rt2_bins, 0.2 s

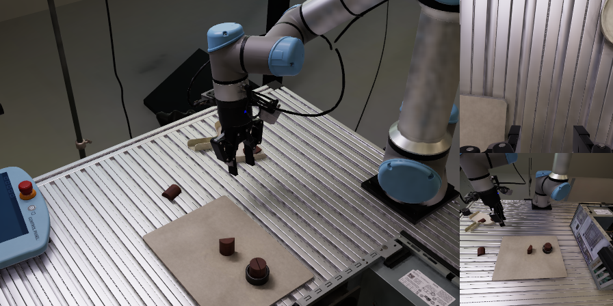R 310 -245 77, 1 19 -98, -100 -9 -2, 46. Camera 931 535 891, -47 -63 -62, -80 60 0

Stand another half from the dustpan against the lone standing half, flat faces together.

0 102 105 127 90 118 170 114
